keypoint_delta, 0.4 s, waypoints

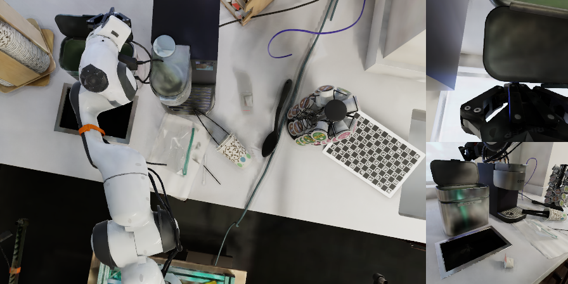R -295 1202 495, -3 64 77, -100 0 -4, 0. Camera 1526, 1 100 9, 100 -1 0

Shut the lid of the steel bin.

R488484442503539460494539459
